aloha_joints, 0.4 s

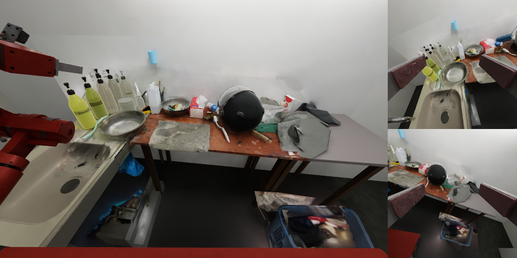R joints 137 28 -39 -109 124 103 24, 230 -482 457, 94 0 -35, 10 -96 28, 94. L joints -15 86 -70 -110 -24 141 -14, 515 379 461, 93 -1 -37, -13 -94 -31, 94. Torso joints 549. Base. Head 0 38. Camera 108 0 540, 80 0 -61, 0 -100 0
[-0.253, 1.507, -1.228, -1.921, -0.419, 2.462, -0.242, 1.00, 2.383, 0.489, -0.678, -1.907, 2.156, 1.799, 0.413, 1.00, 0.549, 0.000, 0.000, 0.000, 0.000, 0.661]

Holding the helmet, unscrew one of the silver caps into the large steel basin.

[-0.253, 1.507, -1.228, -1.921, -0.419, 2.462, -0.242, 1.00, 2.383, 0.489, -0.678, -1.907, 2.156, 1.799, 0.413, 1.00, 0.549, 0.019, -0.006, 0.010, 0.000, 0.660]
